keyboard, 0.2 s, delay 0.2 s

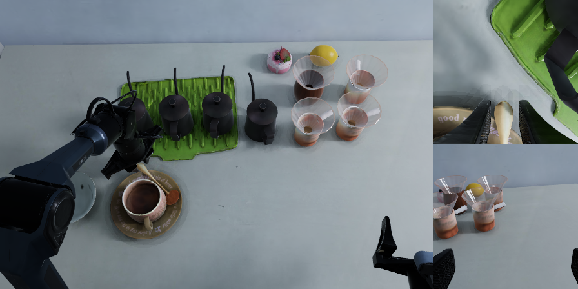R 332 692 165, 14 23 96, 99 0 -14, 100. L -225 825 364, -4 100 2, 71 2 71, 25. Camera 862, -4 90 44, 100 4 0

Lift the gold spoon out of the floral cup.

L> d1 x1
